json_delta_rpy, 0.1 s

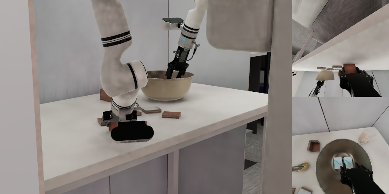R 457 -258 82, 40 -4 -91, -11 -99 0, 46. L 273 197 30, 67 -52 -52, 61 79 0, 55. Camera -524 913 326, 68 -70 -21, -72 -70 0

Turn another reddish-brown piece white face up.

{"right": {"grip": 0.72}, "left": {"position": {"x": -2.8, "y": 1.9, "z": -2.1}, "rotation": {"roll": 0.3, "pitch": 0.5, "yaw": 0.0}, "grip": 0.86}}
